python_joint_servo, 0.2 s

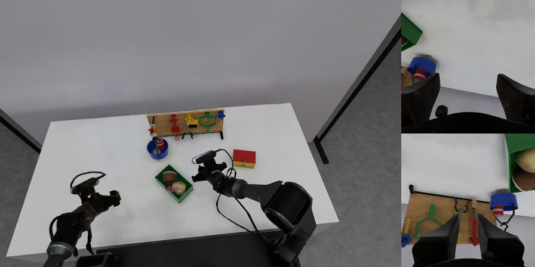R joints 38 102 -44 65 -16 -48, 337 -59 162, 67 27 -69, -36 93 0, 23. L joints 1 53 -22 -1 28 -9, 223 309 202, 57 -1 -82, -17 98 -13, 72. Camera -89 -33 1042, 56 -3 -83, -8 -100 -2
right.servo_j([0.661, 1.786, -0.766, 1.127, -0.274, -0.846])
right.gripper.move(0.023)
left.servo_j([0.015, 0.923, -0.379, -0.014, 0.489, -0.158])
left.gripper.move(0.072)

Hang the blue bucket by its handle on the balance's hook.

right.servo_j([0.450, 1.532, -0.576, 1.032, -0.030, -0.827])
right.gripper.move(0.024)
